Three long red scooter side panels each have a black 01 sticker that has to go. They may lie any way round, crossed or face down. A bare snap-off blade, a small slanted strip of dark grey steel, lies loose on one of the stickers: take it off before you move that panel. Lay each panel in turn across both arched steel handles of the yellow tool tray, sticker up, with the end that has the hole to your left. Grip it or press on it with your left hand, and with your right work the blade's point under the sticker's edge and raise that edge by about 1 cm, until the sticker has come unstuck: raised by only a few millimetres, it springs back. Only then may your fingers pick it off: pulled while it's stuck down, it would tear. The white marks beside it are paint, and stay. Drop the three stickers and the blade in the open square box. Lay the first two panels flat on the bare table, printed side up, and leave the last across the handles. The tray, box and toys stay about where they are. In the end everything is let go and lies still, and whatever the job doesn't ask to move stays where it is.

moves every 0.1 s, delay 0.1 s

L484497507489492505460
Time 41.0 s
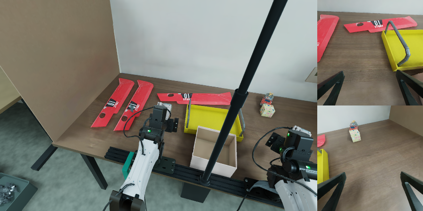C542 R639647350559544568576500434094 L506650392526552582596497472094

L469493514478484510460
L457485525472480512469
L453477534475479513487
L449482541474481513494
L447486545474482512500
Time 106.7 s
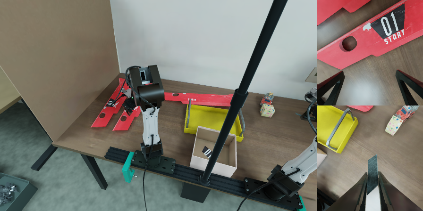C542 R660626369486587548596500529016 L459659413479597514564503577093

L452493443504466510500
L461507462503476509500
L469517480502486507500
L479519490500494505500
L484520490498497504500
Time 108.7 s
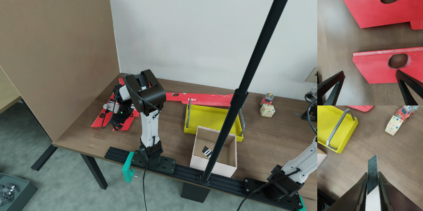C542 R660626369486587548596500529016 L442668396466594508533504594093

hold
L497506503
L494513505500498499500
L493519504
L495525502498499498500
L495524501
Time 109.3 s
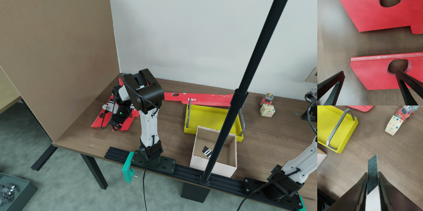C542 R660626369486587548596500529016 L439671398465593509532503595093

L497526499498500497500
L499520498497500497500
L502514498497501497500
L503509499498501497500
L503509498498501498500
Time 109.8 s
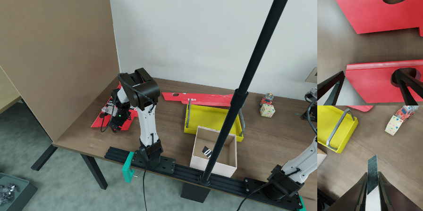C542 R660626369486587548596500529016 L438676399465593509531503595093

L502508499
L502508498
L502506499
L502504500
L502503500
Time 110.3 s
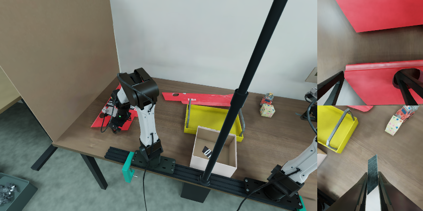C542 R660626369486587548596500529016 L438677399465593508532504595093

L502502499
L502502499
L502502499
L502502499
L502502499
L502502500
L502502499
L502502499500500499460
L502502500500500499460
L501502498499500499460
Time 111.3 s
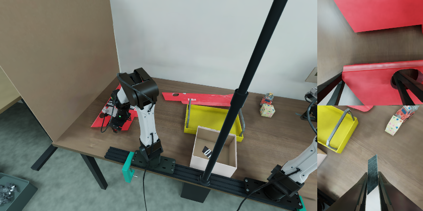C542 R660626369486587548596500529016 L438677399466594509532503595086

L501502498499500499460
L500501498499500500460
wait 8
L497482503505500504490
L494464508510500508490
L491446513516500512490
L486431521521500515490
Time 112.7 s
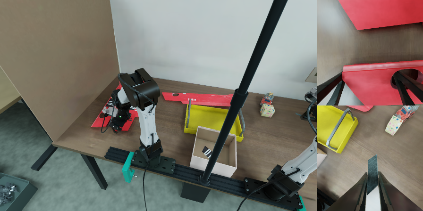C542 R660626369486587548596500529016 L438674397464593510533503594086

L495431525520508511490
L508439523514517505490
L521452523508525499490
L525455529507530497490
L531455538508532496490
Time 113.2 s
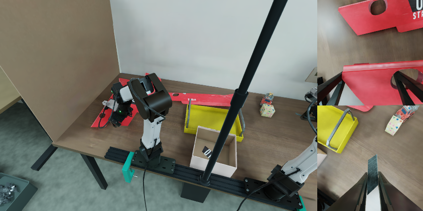C542 R660626369486587548596500529016 L442662397465592518546500589086

L537454544508534495490
L544455548509534494490
L549457550508534493490
L555461549507533493490
L559464548505533494490
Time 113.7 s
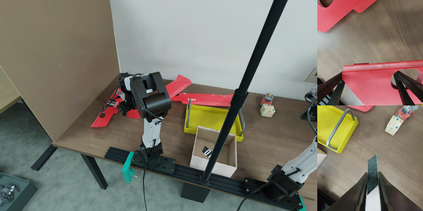C542 R660626369486587548596500529016 L461654409487597521581498558086

L561465545506533495490
L563465543506532496490
L564465538506532497490
L565465536506532498490
L567465533507532498490
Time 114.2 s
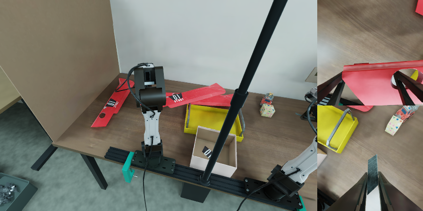C542 R660626369486587548596500529016 L485649421499599516599499517086

L569465530507532498490
R489480508506499494490 L570470527507532498490
R478460515512497487490 L569475525507531498490
R459454523513491486490 L549495520507522498490
R446460528510485489490 L529512515508513499490
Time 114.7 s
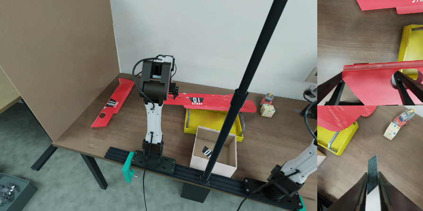C542 R655620372490584553594491532016 L509645429503599514598500478086

R440484528503480494490 L513508511507505498490
R441498528499478496490 L506502503504501498490
R440507524497477497490 L508492504504501497490
R440514522495477497490 L509488506505501496490
R441521522493477497490 L509487506505501496490
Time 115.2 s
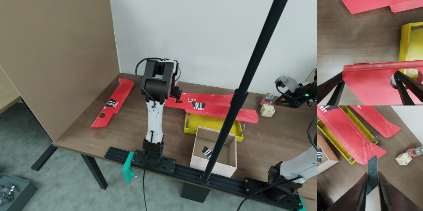C542 R626616383475584549575485564016 L512651431502599515596503471086

R441526521493477496490 L509487506505501496490
R442527521493477495490 L509488506505501496490
R441527521494477494490 L508488505505500496490
R463517515496485495490 L507488504504500496490
R485504511501493496490 L505489503503500497490
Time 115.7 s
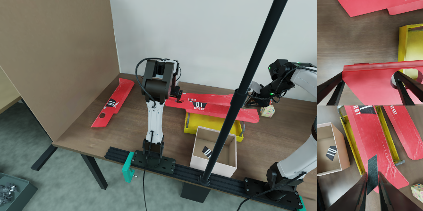C542 R603627390465589528550492586016 L513651431503598517596502470086

R499494508504499497490 L503491503503499498490
R501493507504500497490 L502493503
R501493507504500498490 L501495503
R500493507504499498490 L501496503
R499495505503499499490 L500498502
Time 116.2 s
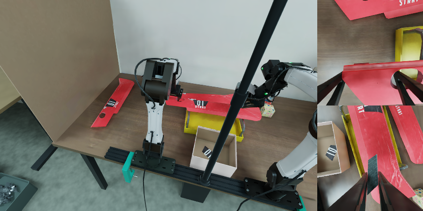C542 R601628391466590527548492587016 L514649432505598519596501471086

R499497503
R499498502
hold
hold
hold
